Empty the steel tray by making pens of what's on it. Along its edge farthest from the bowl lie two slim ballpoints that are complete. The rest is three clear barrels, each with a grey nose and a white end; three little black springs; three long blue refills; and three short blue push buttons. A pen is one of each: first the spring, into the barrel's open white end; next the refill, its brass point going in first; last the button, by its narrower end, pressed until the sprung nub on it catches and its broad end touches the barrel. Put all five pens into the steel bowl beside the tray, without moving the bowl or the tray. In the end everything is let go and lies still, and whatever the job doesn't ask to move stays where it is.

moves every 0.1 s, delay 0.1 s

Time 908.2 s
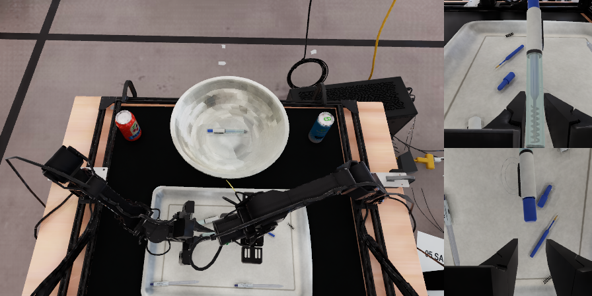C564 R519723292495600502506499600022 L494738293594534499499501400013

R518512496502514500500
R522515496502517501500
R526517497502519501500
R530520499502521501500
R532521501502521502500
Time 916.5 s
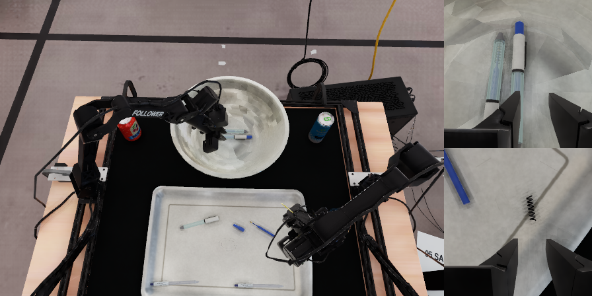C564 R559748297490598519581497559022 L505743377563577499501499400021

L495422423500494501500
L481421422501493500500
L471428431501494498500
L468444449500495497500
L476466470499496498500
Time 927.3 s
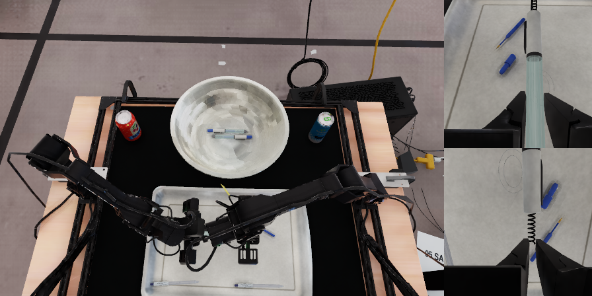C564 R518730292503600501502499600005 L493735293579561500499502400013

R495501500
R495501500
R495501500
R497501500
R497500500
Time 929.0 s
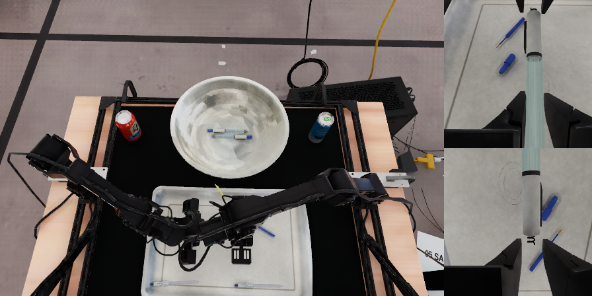C564 R514731293503600501501499600017 L493736292579561500499502400013

hold
R502498499 L500501500500500498490
R504497499 L501501500500500497490
R506497500 L501501500500500496490
R505498500 L500502500500500496490
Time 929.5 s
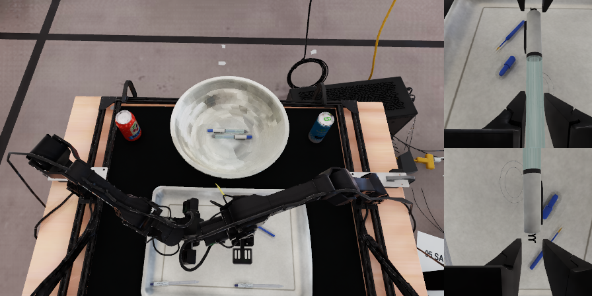C564 R515730292503600501501499600017 L494736293581559500499501400013

R504498501 L500502500500500496490
R504498500 L500501500500500497490
R505498500 L500501500500500497490
R505498500 L501501500500500496490
R503499501
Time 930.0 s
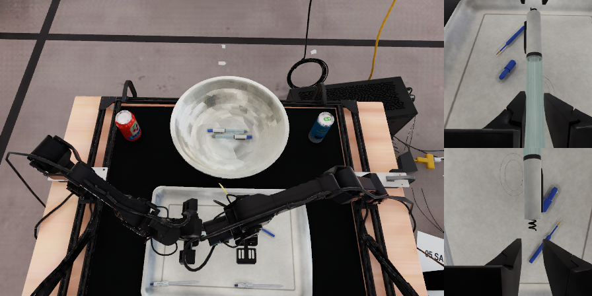C564 R517729292503600501501499600017 L494736293584554500499501400013

R501500501 L501502500500500495490
L501503499500500491490
L501504500500500490490
L500504500500501490490
L501503500500500489490
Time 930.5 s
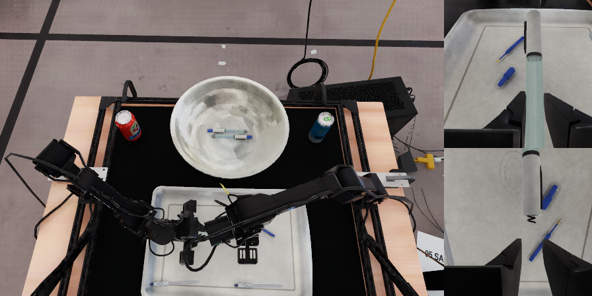C564 R517729292503600501500499600017 L494737292590543500499501400013

L501503500500500490490
L500501500499500495490
hold
hold
hold
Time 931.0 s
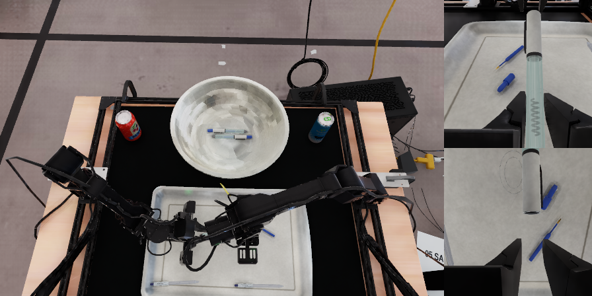C564 R517729293503600501501499600017 L495738293594534499499501400013

hold
hold
R500501499501501501500
R500503498502502502500
R501506498504503504500
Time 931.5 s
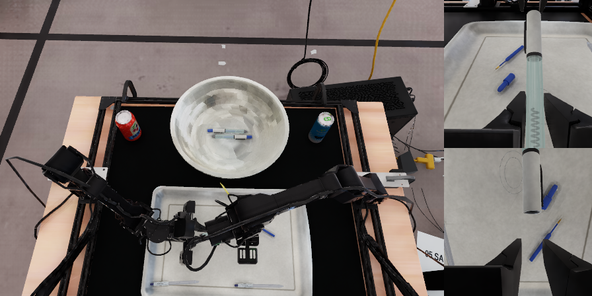C564 R517729292502600501501499600017 L495738293594534499499501400013

R503509498505505505500
R505512497506507507500
R507513497507508509500
R509515497508508511500
R511516498507509513500
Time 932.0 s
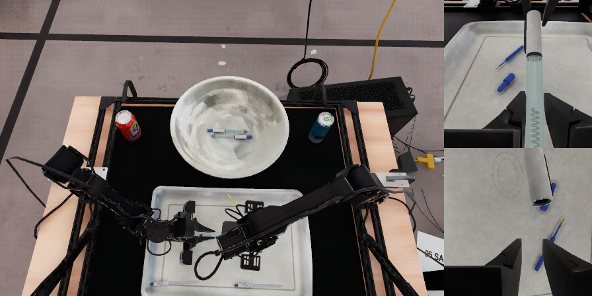C564 R520734291491599512512489599017 L495738293594534499499501400013

R513516499506510514500
R516516500505511515500
R518515503505511516500
R519515505503510516500
R519513506502510516500
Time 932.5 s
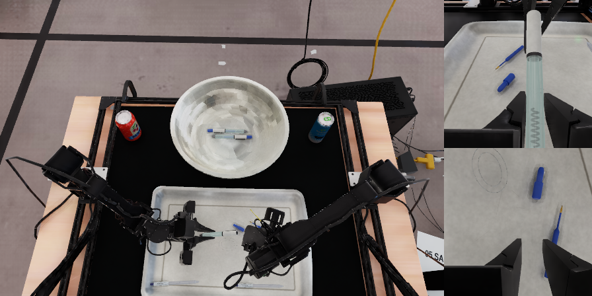C564 R528742291470592526531484594017 L495738293594534499499501400013

R520512508501509515500
R519510508500508514500
R517509508499507513500
R514507507499506511500
R511504506499504509500
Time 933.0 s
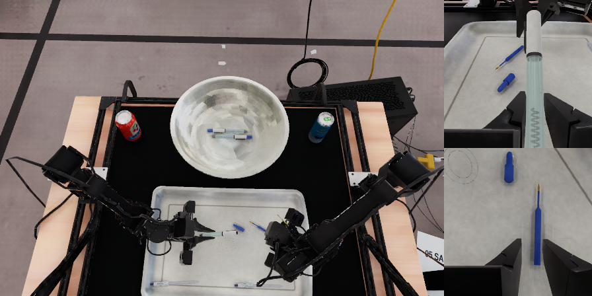C564 R537747295452581532547493588017 L495738293594534499499501400013

R507502504500502505500
R503501502
hold
hold
hold
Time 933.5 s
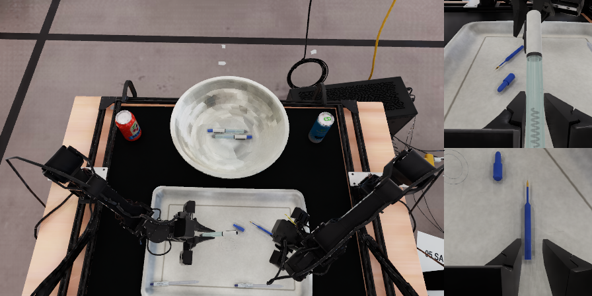C564 R539748296448578534550496587017 L495738293594534499499501400013

hold
R497504501
R494508502500501500500
R492509502
R495507501500501500500
R498507500
R499508500
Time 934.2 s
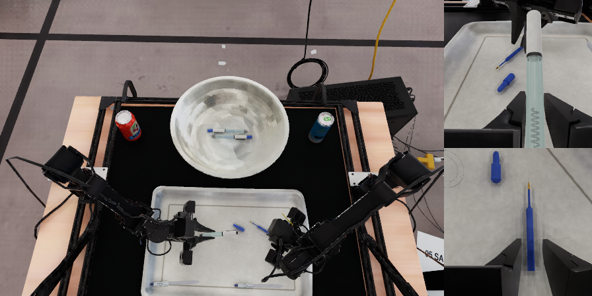C564 R537751297448578534551496586017 L495738293594534499499501400013

R500506500
R500506500
R500507500
R500507500
R500504500
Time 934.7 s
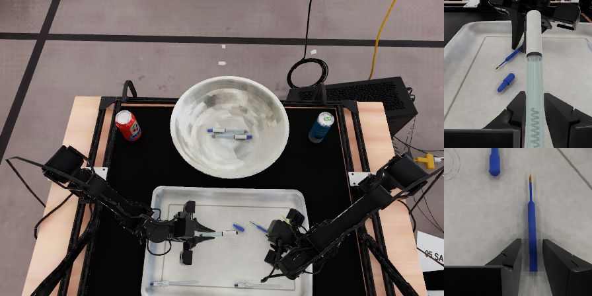C564 R537754297448578534551496586017 L495738293594534499499501400013

R501502501
R501501501500500500483
R501501501500500500483
R500501500500500500493
R500501500500500499495
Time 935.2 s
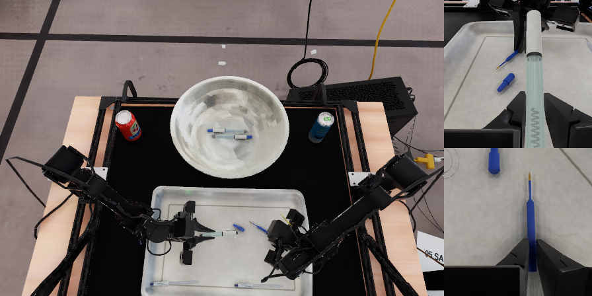C564 R537754297448578534551497586006 L495738293594534499499501400013

R500501500500500499495
R500500500500500500495
R500495500
R501490500
R500486499
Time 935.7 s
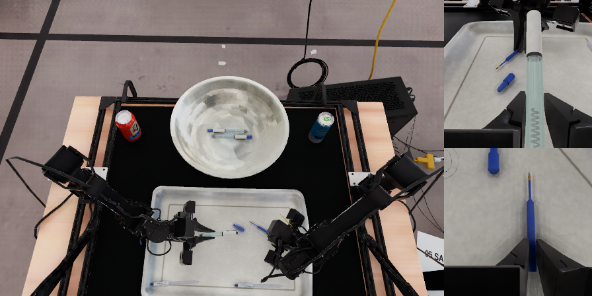C564 R537754297448578534551496586006 L495738293594534499499501400013

R499485500
R499490500
R499496500
hold
R499498499
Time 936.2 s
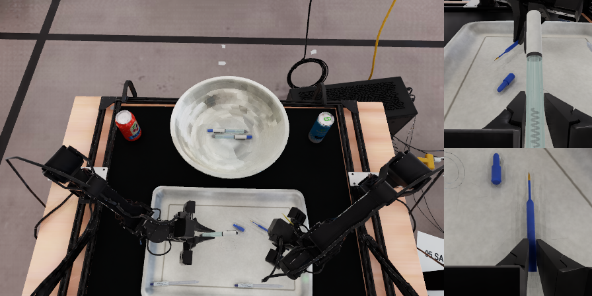C564 R537749297448578534551496586006 L495738293594534499499501400013

R499498499
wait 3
R500494499499497497495
R499488498499495495495
R498485498498494493495
R498486498498493493495
R499490498499495495495
R499490498499495495495
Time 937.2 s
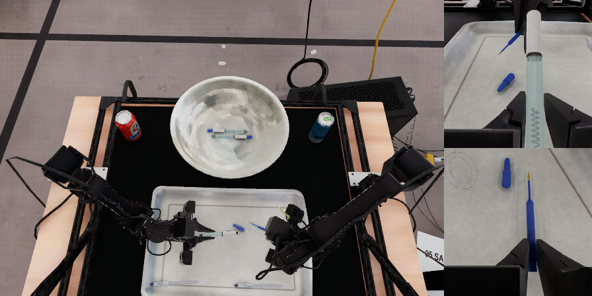C564 R536744296453584528543494590006 L495738293594534499499501400013

R499487497498494494495
R498485497498493493495
R498485497498493494495
R499490499499495495495
R499490499498495495495
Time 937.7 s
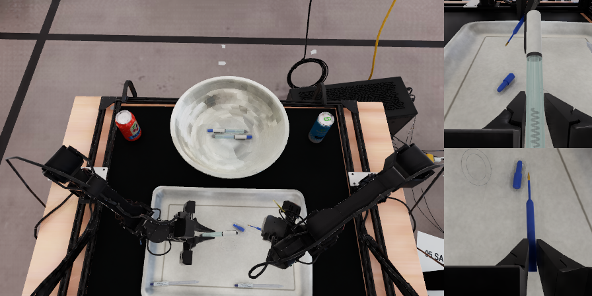C564 R535738295460589521534494594006 L495738292594534499499501400013

R499487498498494494495
R498485497498493493495
R499485497498493493495
R499490499499496495495
R499491499499496495495
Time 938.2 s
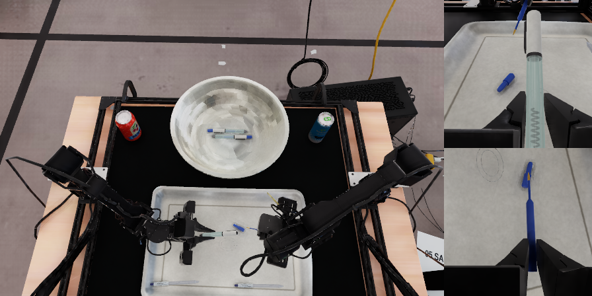C564 R534731294468594513524494597006 L495738292594534499499501400013

R498488498499494494495
R497486498498493494495
R498486498498493493495
R498490498498495495495
R496490499499496495495
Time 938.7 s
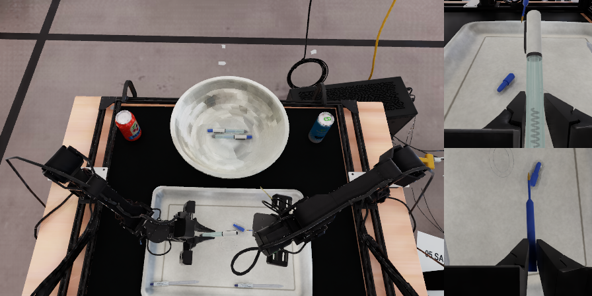C564 R533725293476597507514496599006 L495738292594534499499501400013

R493490499499496495495
R491488499498495495495
R492489500499494495495
R491488499499495495495
R493490499499496495495
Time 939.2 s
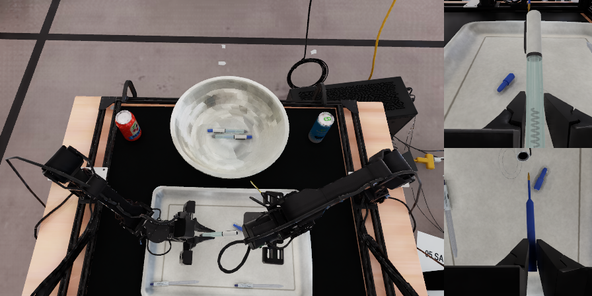C564 R529719292484599503506498600006 L495738292594534499499501400013

R497495499499497497495
hold
hold
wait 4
R498503499500500502495
R495507499500500504495
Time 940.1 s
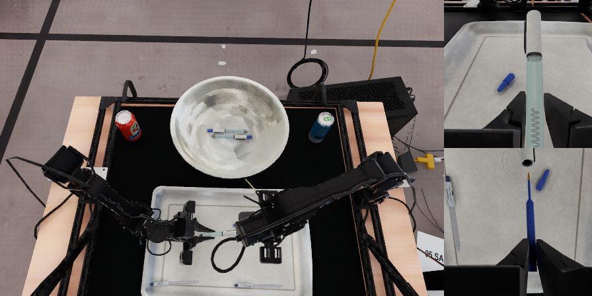C564 R528718292488599502502499600006 L495738292594534499499501400013

R491509499500500503495
R488507500
R491504501
R491505500
R489506500
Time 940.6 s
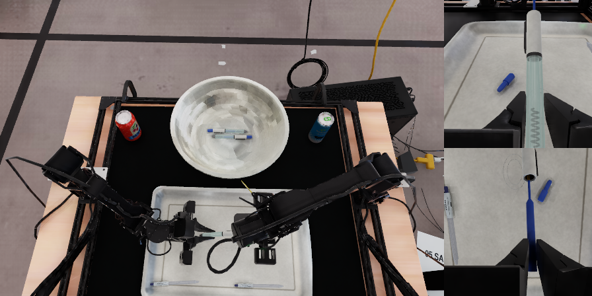C564 R524721292484599502502499600006 L495738292594534499499501400013

R490505500
R490505501
R488506500
R490505500
R490505500
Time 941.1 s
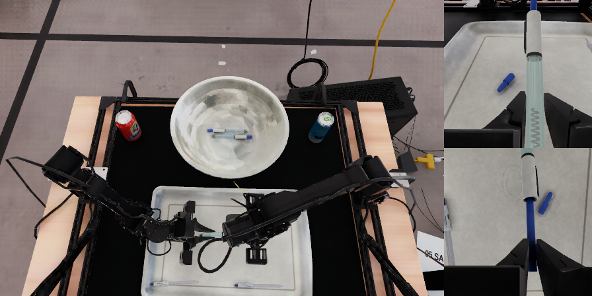C564 R519724292484599502503499600006 L495738292594534499498501400013

R489506500
R491506500
R491506500
R490506500
R491506501
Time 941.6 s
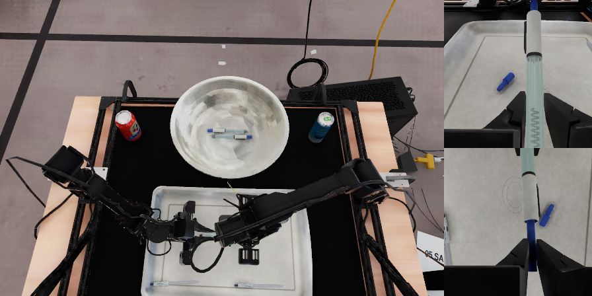C564 R514727292484599502503499600006 L495738292594534499498501400013

R496503500
R499501500
R499501500
hold
R504497500500500500514
R509492500500500500513
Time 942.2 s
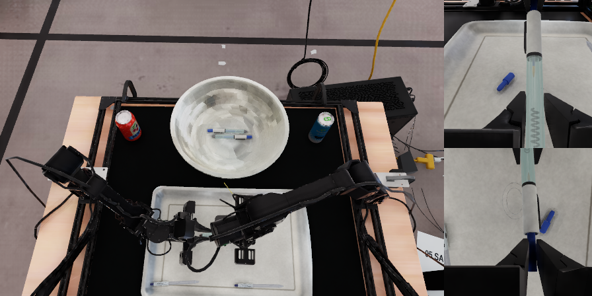C564 R512728292484599502503499600007 L495738292594534499498501400013

R510491500500500500510
R510489500
R510490500
R511489500
R510489500
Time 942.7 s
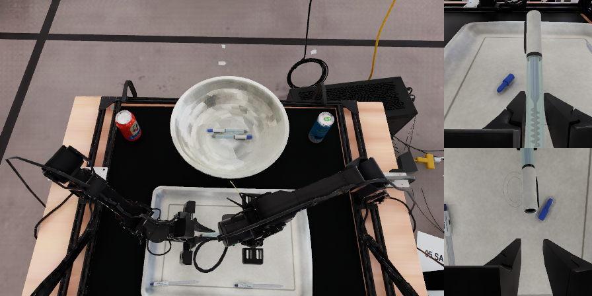C564 R517723292484599502502499600017 L495738292594534499498501400013

R507493501
R502496500
hold
hold
hold
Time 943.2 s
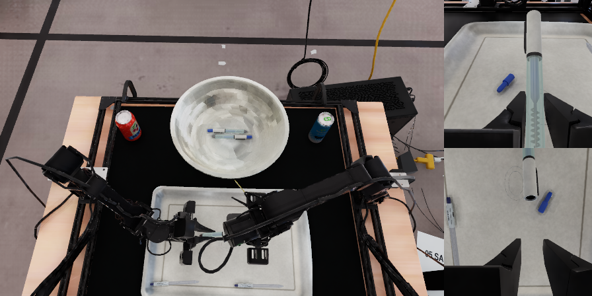C564 R520721292484599501502499600017 L495738292594534499498501400013

hold
L494500500
L482500500
L478501501
L487500500
L497500500
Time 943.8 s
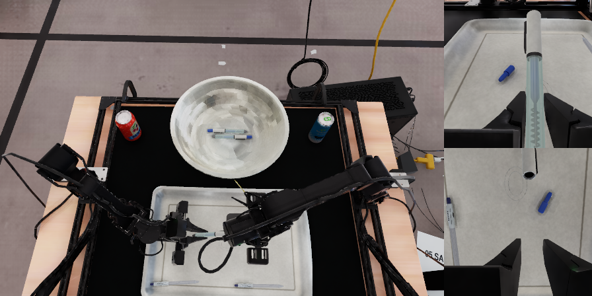C564 R520721292484599501502499600017 L489738292594534499498501400013

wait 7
R499503501501501500500
R496510501502504502500
R493518502503508506500
R490527502504511509500
R490531504505513511500
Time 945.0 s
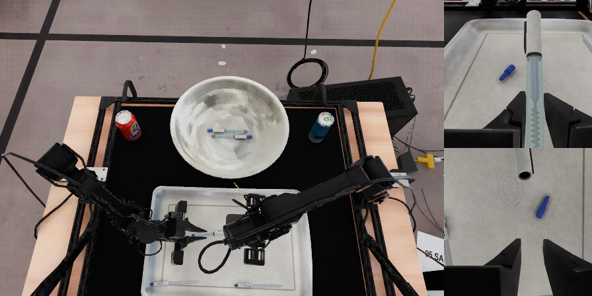C564 R518726293479598506509496599017 L489738293594534499498501400013

R491533506505515513500
R494534507504516515500
R497532508502516515500
R501528509502515514500
R503522509501513512500
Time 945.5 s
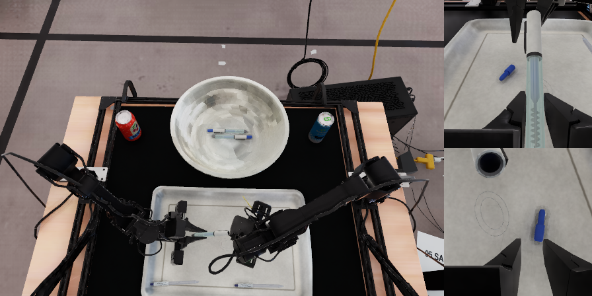C564 R516743296461590521535493593017 L489738293594534499498501400013

R504516507501509510500
R503509504500505506500
R501503502500502503500
hold
hold
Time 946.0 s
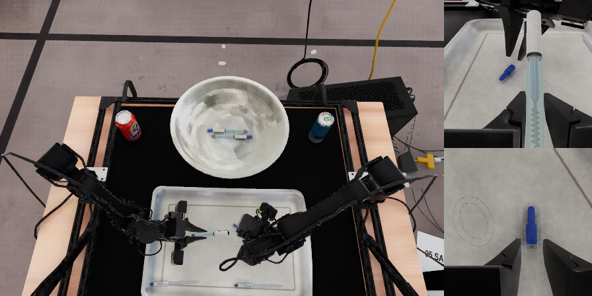C564 R517749298453584528546496589017 L489738293594534499498501400013

hold
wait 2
R498504502500500500505
R496508504500501500505
R495509505
R498510503
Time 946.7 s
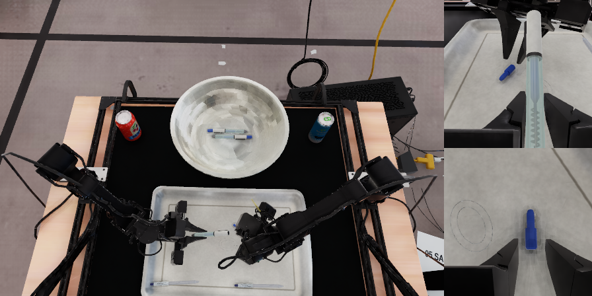C564 R516750299453584528547497588022 L489738293594534499498501400013

R499509501
R500507500
R500506499
R500507499
R500507500
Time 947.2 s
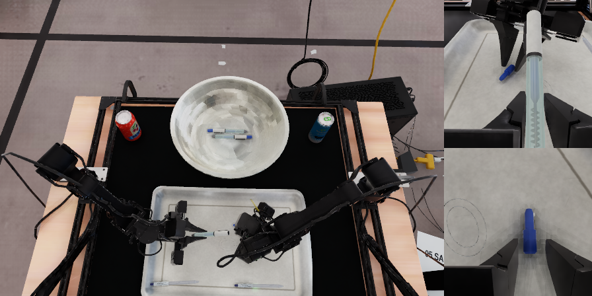C564 R516754300453584528547497588022 L489738293594534499498501400013

R500504500
R500502500
R501502500501500499478
R500501500500500499478
R500501500500500500489
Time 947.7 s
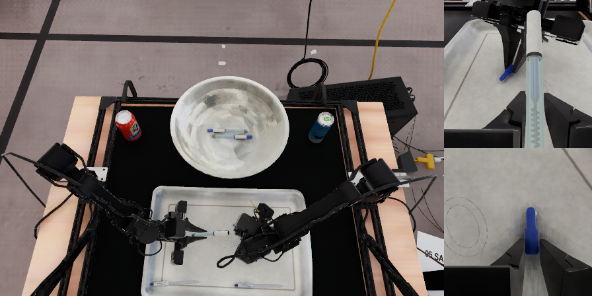C564 R515754300453584528547497588011 L489738293594534499498501400013

R501502500500500500490
R501502500500500499490
R500501500500500499490
R500495500
R501489500
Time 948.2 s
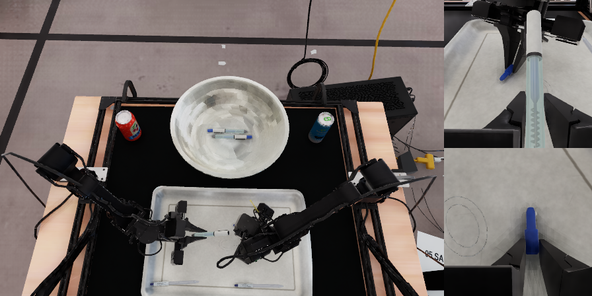C564 R516754300453584528547497588010 L489738293594534499498501400013

R500486500
R498484500
R498489499
R499495499
R499497499
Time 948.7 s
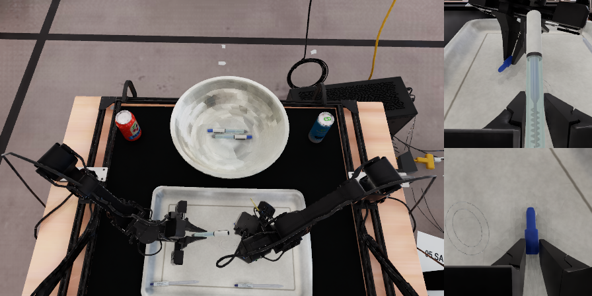C564 R516750300454584528547496588010 L489738293594534499498501400013

R499497499
hold
R499498499
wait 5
R499499500500499499490
R498496498500497497490
R497493495500495494490
R496490493500493490490
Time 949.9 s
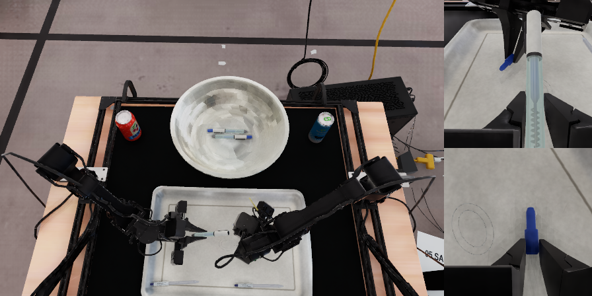C564 R515748299455585527545496589010 L489738293594534499498501400013

R496486492499490488490
R497483492499488486490
R499480492498488485490
R503477492497488485490
R506475493496488485490
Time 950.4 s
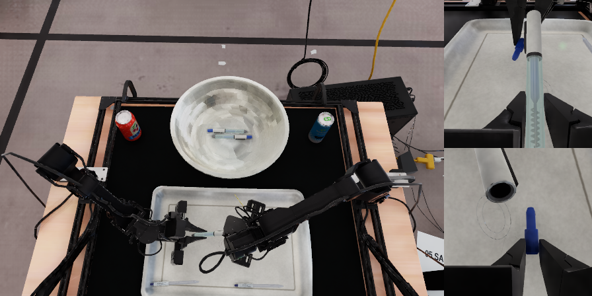C564 R513740295472594517527491596010 L489738293594534499498501400013

R508474495495488486490
R510475495495488487490
R510477496495490489490
R510481498496492490490
R509485499496494492490
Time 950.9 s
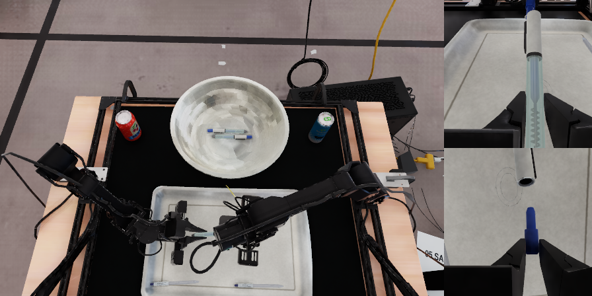C564 R517727292491599505507496600010 L489738293594534499498501400013

R506492499497496496490
R502497500
R501501500
hold
hold
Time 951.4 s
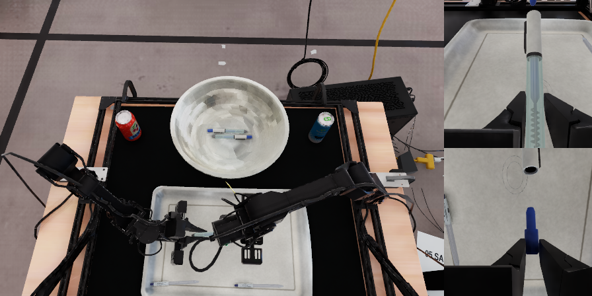C564 R519724292496600501503499600010 L489738293594534499498501400013

hold
hold
L506500500
L519500500
L522500500
L513500499
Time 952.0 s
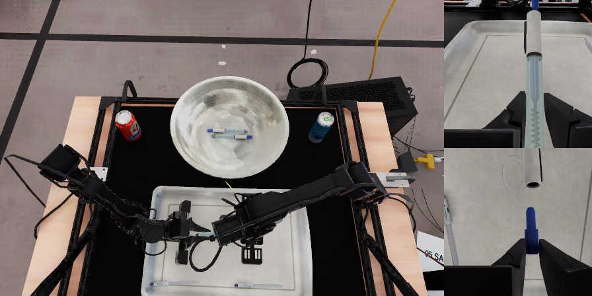C564 R519724292496600501503499600010 L493738293594533499499501400013

L503501499
hold
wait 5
R499500501500500501490
R499502502500499503490
R496504502
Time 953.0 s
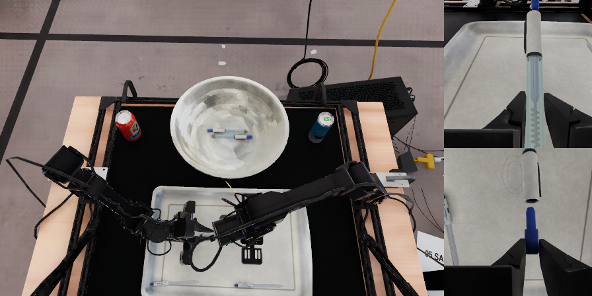C564 R519724292495600501503499600010 L495738293594534499499501400013

R493505501
R494502500
R495503500
R495504500
R495504500
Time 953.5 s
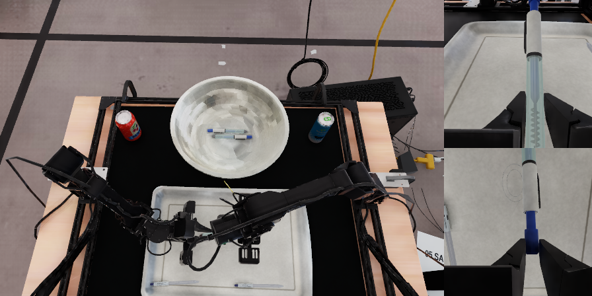C564 R516726292493600501502500600010 L495738292594534499499501400013

R495504501
R494503501
R495503501
R496503500
R496503500
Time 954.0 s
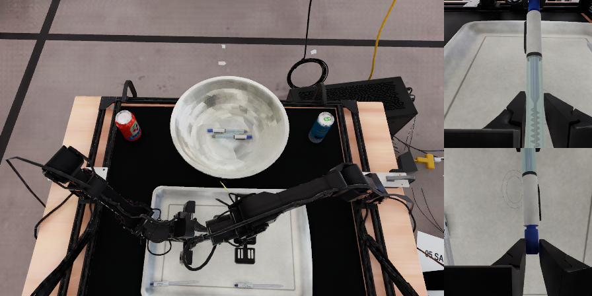C564 R514727292493600501502500600010 L495738293594534499499501400013

R495503500
R496503500
R495503501
R496502501
R497501500
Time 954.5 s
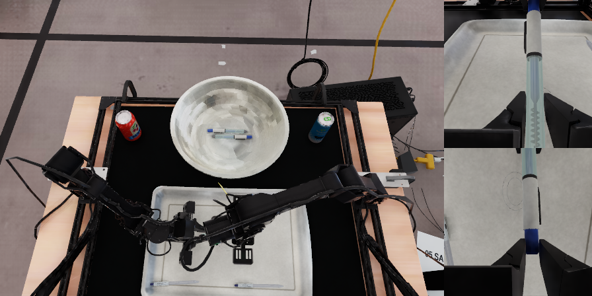C564 R513728292495600500502500600010 L494739292594534499498501400013

R498501501 L501498500
R498501501
R498501501
R499500501 L501498500
R501499501 L501498500
R502498501 L501498500
R502499500
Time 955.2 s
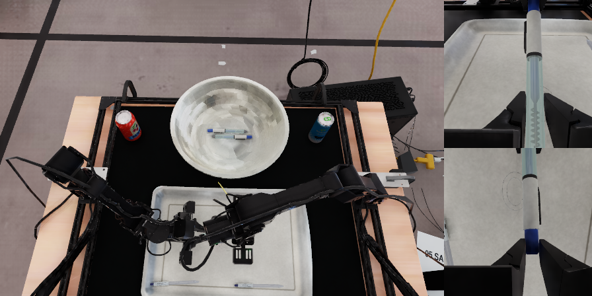C564 R513728292494600500502500600010 L494739292594535499498501400013

hold
hold
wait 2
R500501500500500499514
R500500500500500499513
R500500500500500500511
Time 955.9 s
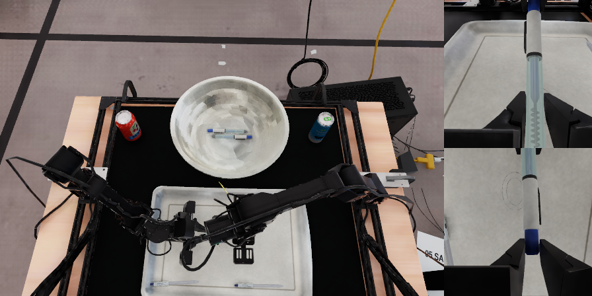C564 R513728292494600501502499600016 L495738292594534499499501400013

hold
hold
hold
hold
R504496500
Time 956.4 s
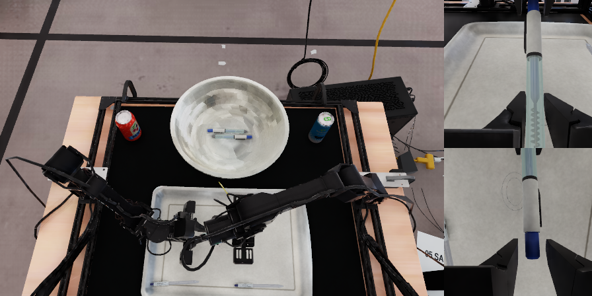C564 R513728292494600501502499600022 L495738292594534499499501400013

R509492500
R512489500
R509491500
R508492500
R510491501
